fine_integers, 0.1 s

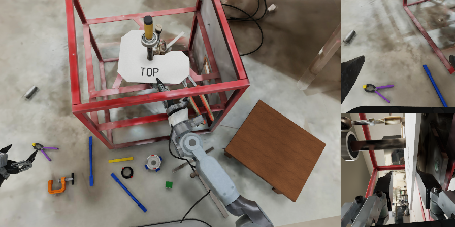R 613 -80 422, 95 31 1, 2 -1 -100, 30. L 420 469 367, 76 -28 -58, -34 -94 0, 101. Camera 170 -26 1297, 32 -9 -94, -14 -99 5
61275,-7991,42173,-13428,9535,-9917,2988,42034,46881,36719,26220,-4657,13465,10140

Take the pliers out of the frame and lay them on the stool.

59400,-8746,42788,-13485,9640,-9875,3034,42034,46881,36719,26220,-4657,13465,10140
